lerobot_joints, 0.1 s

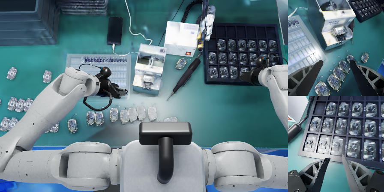R joints -98 -19 92 -99 73 59 4, 430 -403 111, 45 18 -88, 14 -98 -13, 31. L joints 90 -16 -76 -126 -91 58 0, 334 147 164, 22 -56 -80, -57 -74 37, 60. Camera -45 48 1195, 32 0 -95, 1 -100 0
{"right_j1.pos": -98.1, "right_j2.pos": -19.3, "right_j3.pos": 92.3, "right_j4.pos": -98.7, "right_j5.pos": 72.6, "right_j6.pos": 59.0, "right_j7.pos": 4.3, "right_grip.pos": 37, "left_j1.pos": 89.6, "left_j2.pos": -16.5, "left_j3.pos": -76.4, "left_j4.pos": -125.6, "left_j5.pos": -91.1, "left_j6.pos": 58.0, "left_j7.pos": 0.3, "left_grip.pos": 73}

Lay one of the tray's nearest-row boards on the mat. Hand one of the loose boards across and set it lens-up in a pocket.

{"right_j1.pos": -89.6, "right_j2.pos": -29.1, "right_j3.pos": 84.3, "right_j4.pos": -100.8, "right_j5.pos": 77.6, "right_j6.pos": 59.4, "right_j7.pos": -19.9, "right_grip.pos": 32, "left_j1.pos": 77.0, "left_j2.pos": -30.6, "left_j3.pos": -57.0, "left_j4.pos": -136.4, "left_j5.pos": -118.7, "left_j6.pos": 47.0, "left_j7.pos": 40.2, "left_grip.pos": 64}
